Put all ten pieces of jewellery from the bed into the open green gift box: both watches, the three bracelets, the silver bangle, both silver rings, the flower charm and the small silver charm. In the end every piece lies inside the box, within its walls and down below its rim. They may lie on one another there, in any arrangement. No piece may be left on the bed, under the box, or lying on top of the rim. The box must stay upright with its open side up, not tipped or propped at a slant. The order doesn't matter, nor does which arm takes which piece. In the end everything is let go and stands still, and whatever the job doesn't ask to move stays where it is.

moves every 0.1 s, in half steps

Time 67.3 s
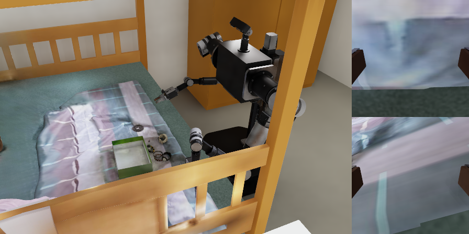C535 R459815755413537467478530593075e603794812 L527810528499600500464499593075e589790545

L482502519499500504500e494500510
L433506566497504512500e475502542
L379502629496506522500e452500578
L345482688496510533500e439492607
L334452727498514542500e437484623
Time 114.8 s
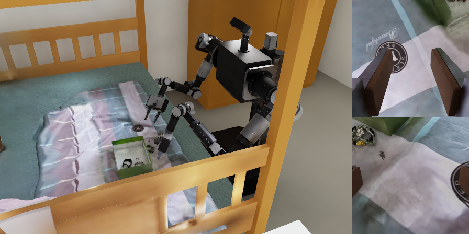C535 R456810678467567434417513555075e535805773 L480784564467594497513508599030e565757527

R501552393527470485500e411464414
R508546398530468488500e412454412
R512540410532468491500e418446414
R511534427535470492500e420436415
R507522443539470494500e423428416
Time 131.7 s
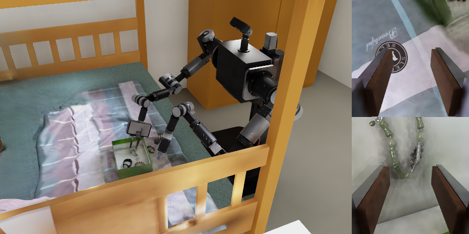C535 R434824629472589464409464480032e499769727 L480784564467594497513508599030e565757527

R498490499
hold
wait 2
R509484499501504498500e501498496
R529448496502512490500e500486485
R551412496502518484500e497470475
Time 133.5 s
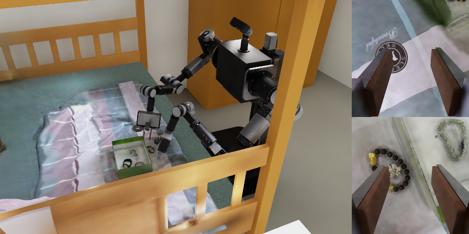C535 R459811631490597477401492508032e503765720 L480784564467594497513508599030e565757527

R598594506507522471500e550538494
R542538502503508488500e522516498
R508506501
hold
hold
hold
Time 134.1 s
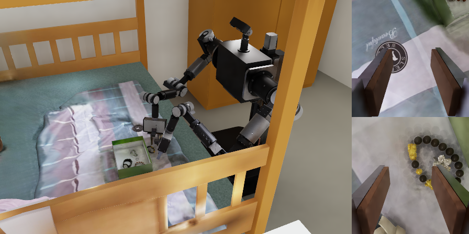C535 R468819632497598479401500515032e508769719 L480784564467594497513508599030e565757527

R498510493500500500490
R496518488500500500490
R496520488
R499520487
R499520487
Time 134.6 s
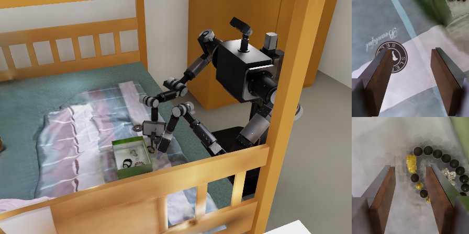C535 R467824629497598479401500515023e509767717 L480784564467594497513508599030e565757527

R497522486
R497522490
R500522494
R501518496
R500514500
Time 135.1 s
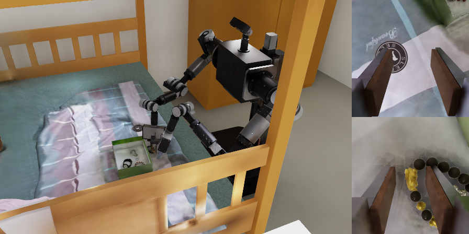C535 R467829626497598479401500515023e509766716 L480784564467594497513508599030e565757527

R500508500500500500478
R502504501502500501478
R500502500502500501492
R499498502500500500492e491500505
R497498501500500500492e491500505
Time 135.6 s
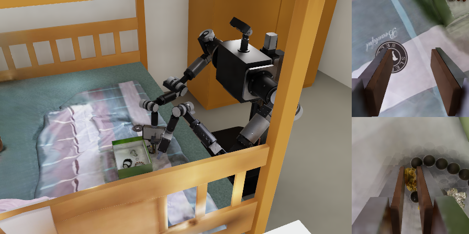C535 R467830626497598479401500515009e508766716 L480784564467594497513508599030e565757527

R497488501
R499478502
R500476500
R502476501
R502476501
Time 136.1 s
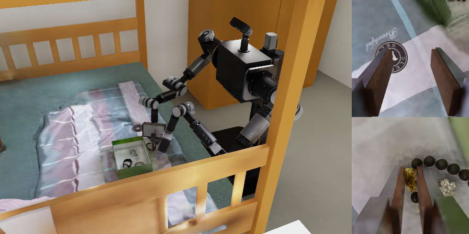C535 R467824627497598480401500515009e507765716 L480784564467594497513508599030e565757527

R502476501
R502476501
R500476500
R500474500
R501474498
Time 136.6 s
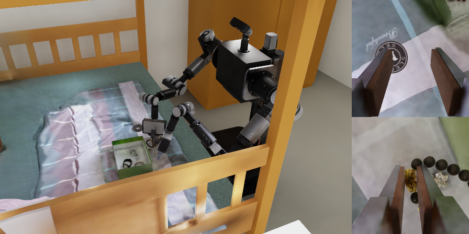C535 R468818627497598480401500515009e507764716 L480784564467594497513508599030e565757527

R501476498
R500476500
R500476500
R501476498
R499474497e487488501
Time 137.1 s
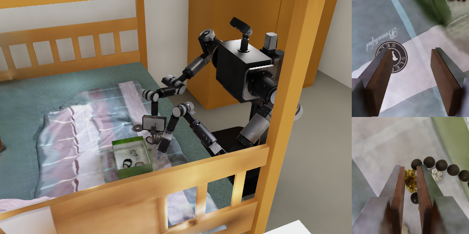C535 R468811627497598480401500515009e505762715 L480784564467594497513508599030e565757527

R498474499e484488502
R497486501
hold
hold
hold
R477500493495500507493e497500503
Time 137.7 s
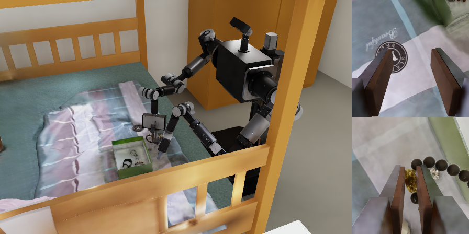C535 R467808626496598479401499515009e503760715 L480784564467594497513508599030e565757527

R426500482488502519493e486498509
R393498477485502528493e479496515
R416494484489502523493e484498513
R467498496496502509493e494498504
R496500500
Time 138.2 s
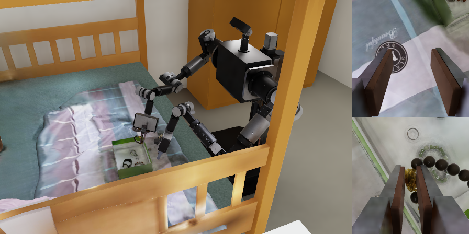C535 R450808622480593470403484518009e500761718 L480784564467594497513508599030e565757527

hold
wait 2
R493510497499500502493e499502502
R471534491493500506493e502512507
R453558488489500511493e505524515
R448568490488502515493e506528517
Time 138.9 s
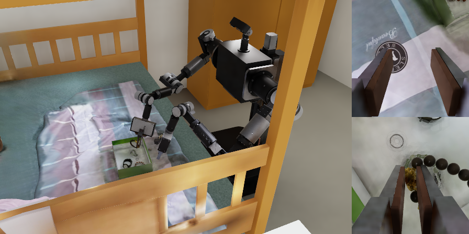C535 R442816620473589464404479519008e501763720 L480784564467594497513508599030e565757527

R455562495490502513493e506526517
R474544501495500507493e505514510
R491518501e502506505
hold
hold
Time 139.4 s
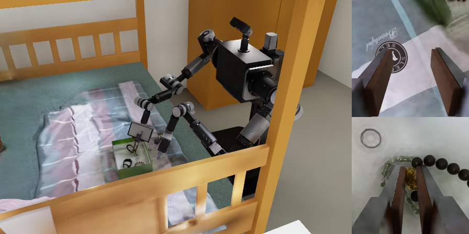C535 R437824619469587461405475520009e502766722 L480784564467594497513508599030e565757527

hold
hold
R500498500500500500527
R500498500500500500527
R500492500499500502512
R500484500
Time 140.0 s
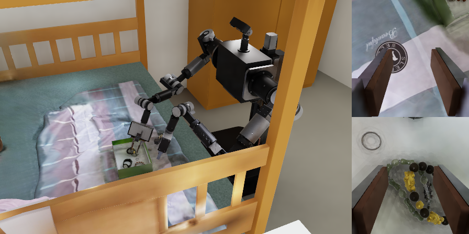C535 R437822619468586461405474520035e502766722 L480784564467594497513508599030e565757527

R499492502
hold
hold
hold
R506492500501504496500e500496496
R520474504500512489500e500494494
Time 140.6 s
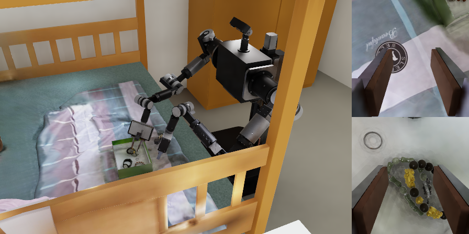C535 R437821620469587462405476522035e501766722 L480784564467594497513508599030e565757527

R535450505496522483500e505496493
R545432511495530479500e506494490
R550424520497536475500e507492488
R547424527496538477500e507492488
R542430529497534480500e506494490
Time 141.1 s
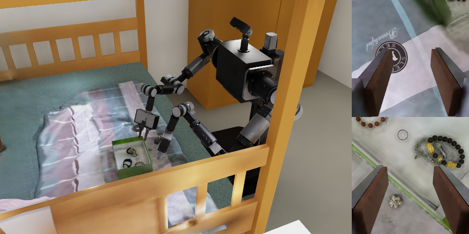C535 R449803625477592468414496550035e503765719 L480784564467594497513508599030e565757527

R535446526500528485500e506494491
R520466514499518491500e502496494
R507488505499506497500e501498498
hold
hold
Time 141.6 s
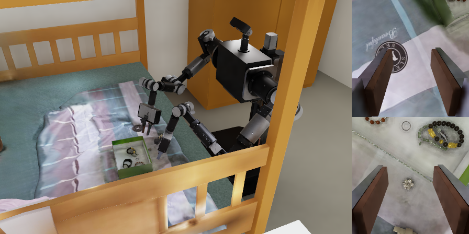C535 R454795629480593470422503562035e504764718 L480784564467594497513508599030e565757527

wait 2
R502506501501504498500e501500498
R504526501504516495500e507500494
R509550504506528491500e515502489
R517566507509536488500e523504485
R520576510511542489500e526502482
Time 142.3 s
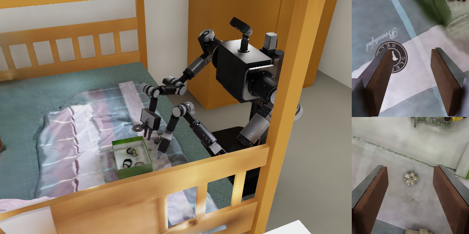C535 R456806630480596479436504577035e507764716 L480784564467594497513508599030e565757527

R522574511510542491500e526504484
R523568511509536493500e523504485
R522552511508528497500e519504490
R514530508505518498500e511502494
R506510502e505500498
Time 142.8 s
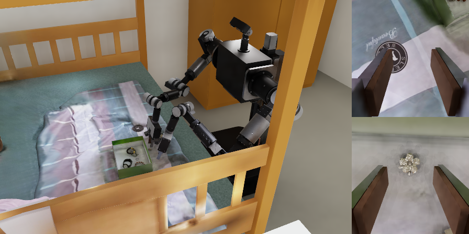C535 R461821633481598493464500593035e512765713 L480784564467594497513508599030e565757527

hold
hold
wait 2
R496510499
R493520497
R493522497
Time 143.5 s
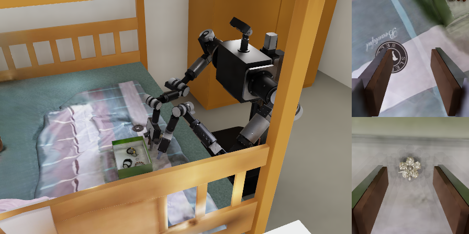C535 R460824633481598493464500593035e512764712 L480784564467594497513508599030e565757527

R495522496
R497524497
R496524499
R498518499
R500512500
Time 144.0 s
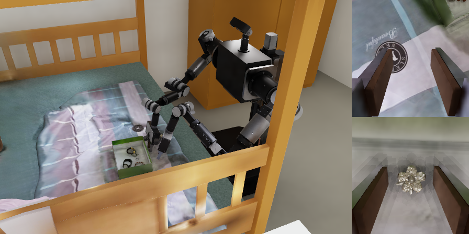C535 R459830632481598493464500593035e512764712 L480784564467594497513508599030e565757527

R500506500500498500466e491502507
R500502500500498500466e491502507
R497500503501500503481
R499500502500502500481
R500500500500500500481
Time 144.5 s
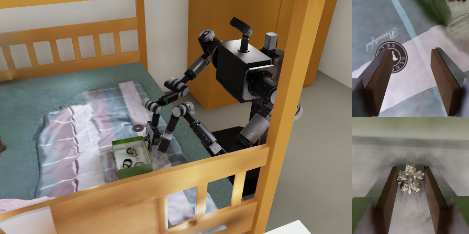C535 R459830632481598493463500593020e511764713 L480784564467594497513508599030e565757527

R500488500
R500478500
R498474499496500500490
R498474499493500502490
R500476500493500502490
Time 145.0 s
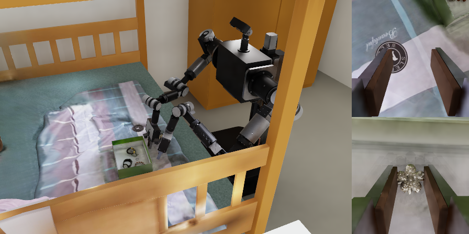C535 R459824632480597489463503593020e511766714 L480784564467594497513508599030e565757527

R500476500493500502490
R500476500493500502490
R500476500493500502490
R498476499493500502490e486510518
R496476499491498501490e482508519
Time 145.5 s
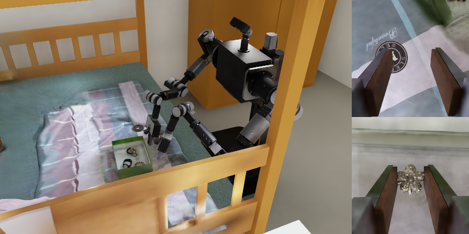C535 R459817631479596482462509592020e509769718 L480784564467594497513508599030e565757527

R492476499492498503490
R494478500493500502490
R494476498493500502490
R493476497493500502490
R490478498493500502490
